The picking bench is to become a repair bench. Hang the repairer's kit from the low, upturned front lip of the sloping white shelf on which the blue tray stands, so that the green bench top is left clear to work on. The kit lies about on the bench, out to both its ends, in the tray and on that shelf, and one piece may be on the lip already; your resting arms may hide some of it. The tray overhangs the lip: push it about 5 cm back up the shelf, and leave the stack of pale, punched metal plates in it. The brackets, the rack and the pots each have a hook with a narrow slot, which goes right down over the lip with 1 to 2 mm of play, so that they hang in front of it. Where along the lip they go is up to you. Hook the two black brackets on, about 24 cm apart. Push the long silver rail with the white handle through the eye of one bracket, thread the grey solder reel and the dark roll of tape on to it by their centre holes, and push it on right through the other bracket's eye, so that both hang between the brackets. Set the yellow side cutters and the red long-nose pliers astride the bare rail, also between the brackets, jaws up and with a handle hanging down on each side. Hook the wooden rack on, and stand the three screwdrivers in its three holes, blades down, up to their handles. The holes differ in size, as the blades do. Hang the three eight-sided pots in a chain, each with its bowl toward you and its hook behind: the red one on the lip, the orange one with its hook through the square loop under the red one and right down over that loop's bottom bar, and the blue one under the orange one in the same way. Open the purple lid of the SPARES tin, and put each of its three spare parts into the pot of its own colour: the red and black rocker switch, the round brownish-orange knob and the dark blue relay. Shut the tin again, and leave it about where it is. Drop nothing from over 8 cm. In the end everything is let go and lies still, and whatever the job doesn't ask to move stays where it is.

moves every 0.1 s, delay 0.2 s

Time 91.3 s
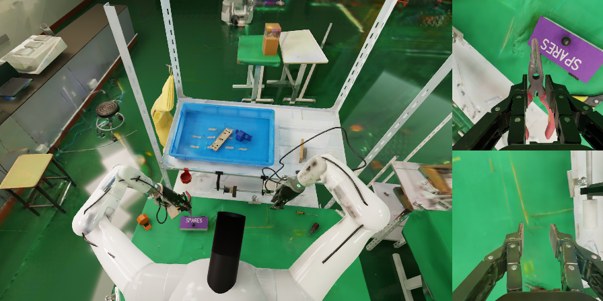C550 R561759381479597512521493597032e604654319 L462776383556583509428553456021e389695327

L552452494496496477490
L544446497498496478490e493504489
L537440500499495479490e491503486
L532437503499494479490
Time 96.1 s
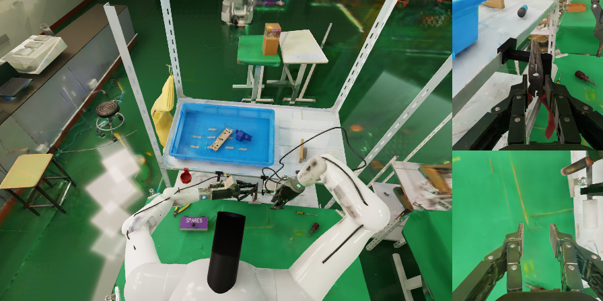C550 R561759381479597512521493597032e604654319 L544760402596517524523504403021e416730336

L501502499
L501502499
L500502499
hold
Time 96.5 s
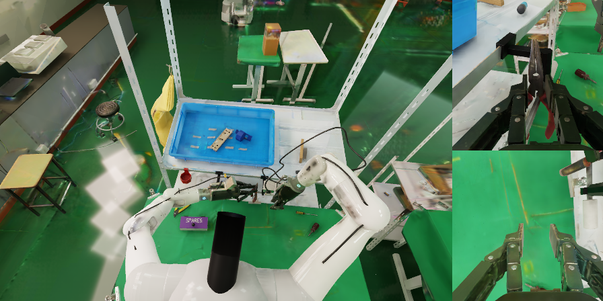C550 R561759381479597512521493597032e604654319 L544762402596517524523504403021e417731336

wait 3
L500500499500501499514
L500500500500501500513
L501500500499500500511
hold
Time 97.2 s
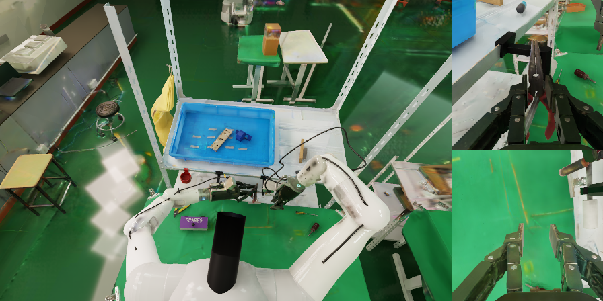C550 R561759381479597512521493597032e604654319 L544762402596516523523504403030e418731336

L500503499
L500503499
L500503498
L497500498
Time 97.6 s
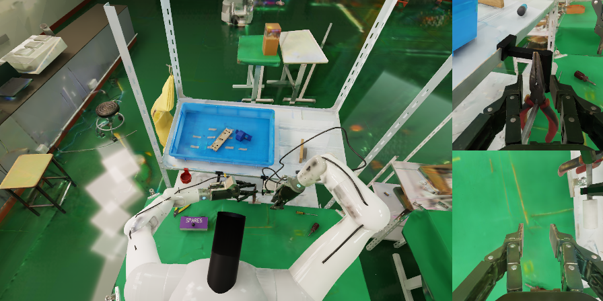C550 R561759381479597512521493597032e604654319 L544761402596516523523503403032e418731336

L495498498
L488490498
L483482496
L475483494506502505508
